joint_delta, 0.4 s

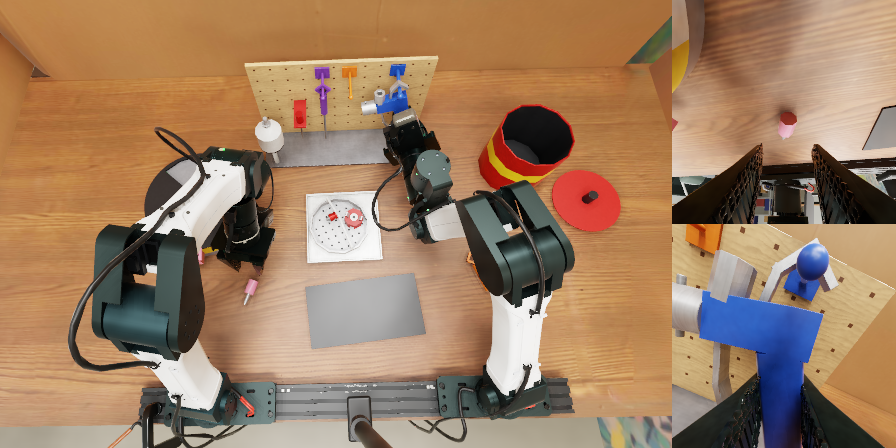R joints 17 128 56 73 10 -25, 539 -118 130, 99 12 1, 10 -90 43, 28. L joints -11 113 76 -78 0 1, 245 202 64, -42 8 -90, -20 -98 1, 42. Camera 68 26 801, 34 0 -94, -3 -100 -1

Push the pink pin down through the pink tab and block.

R496521530494499500472 L481500484518473543499
